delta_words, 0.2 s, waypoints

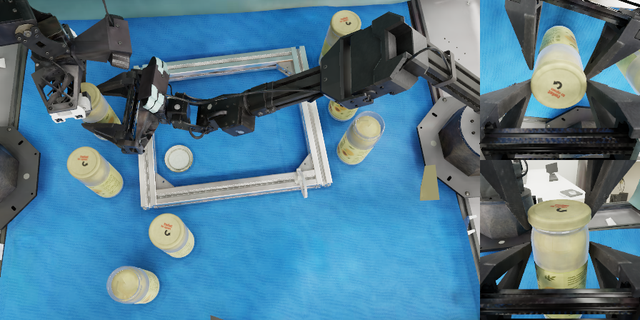R -275 682 333, -100 -2 7, 7 2 100, 62. L -280 638 333, 0 100 -1, 21 -1 -98, 54. Camera 784, -1 95 32, 100 1 0

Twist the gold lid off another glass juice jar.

R left 1 down 11 away 1 tipaway 1 tipright 1 open 1 L right 0 tipaway 0 close 13
